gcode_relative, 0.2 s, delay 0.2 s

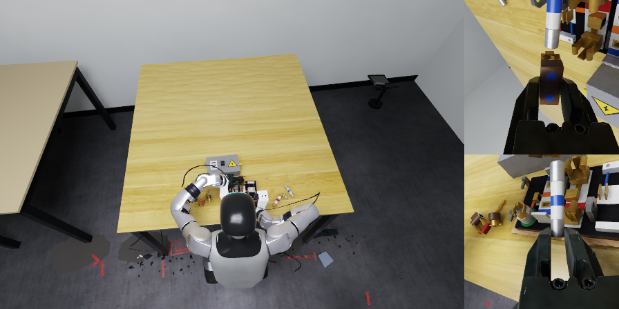R 238 -46 71, 75 46 -47, 26 -86 -44, 12. L 321 -25 119, 33 -70 -64, 27 72 -64, 19. Camera -199 20 1181, 53 -1 -85, -3 -100 -1

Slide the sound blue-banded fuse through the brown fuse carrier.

T1 G91 G1 X2.8 Y1.1 Z3.3 A0.0 B-0.1 C0.2 S0.0
T2 G91 G1 X0.0 Y0.0 Z0.0 A0.0 B0.0 C0.0 S6.2
